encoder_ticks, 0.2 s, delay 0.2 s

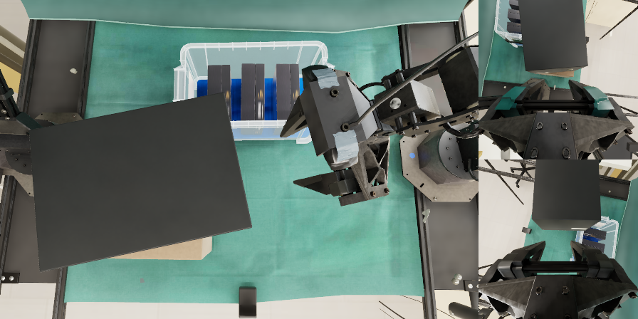R joints 7 -12 1 5 64 -8, -66 -57 356, -15 59 -79, 97 24 0, 60. L joints -92 -41 14 36 113 -86, -121 359 382, -1 -53 -85, -99 -12 8, 59. Camera -155 13 768, 20 1 -98, 1 -100 -1
2129,1907,2057,2100,2778,1962,60,1002,1587,2205,2454,3336,1073,59

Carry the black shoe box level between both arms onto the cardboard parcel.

2124,1896,2046,2101,2786,1961,60,996,1604,2197,2451,3342,1082,60
